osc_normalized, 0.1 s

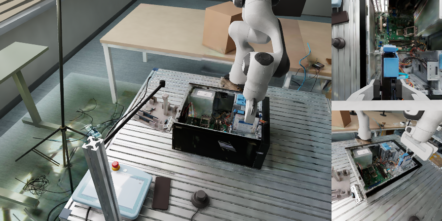R 475 426 242, 1 0 -100, -79 -61 -1, 23. Camera 1258 901 988, -44 -62 -65, -82 58 0

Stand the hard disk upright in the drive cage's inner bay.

[0.001, 0.000, -0.013, 0.000, 0.000, 0.000, 1.00]
